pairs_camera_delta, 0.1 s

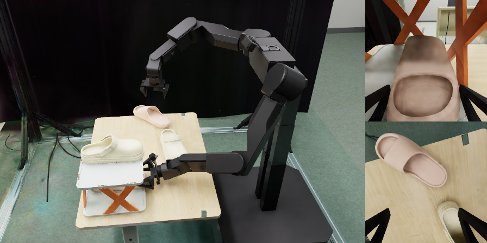R -148 -140 1829, -1 71 70, 99 11 -10, 98. L -200 249 1538, -97 23 1, -12 -55 82, 99. Camera 1122, 0 -83 -56

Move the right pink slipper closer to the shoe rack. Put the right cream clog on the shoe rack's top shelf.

R: position x=+0 y=+1 z=+1 rotation rx=-0.1 ry=+0.9 rz=+1.2 grip=+2 | L: position x=+4 y=+0 z=+0 rotation rx=+0.0 ry=+0.1 rz=+0.1 grip=+1
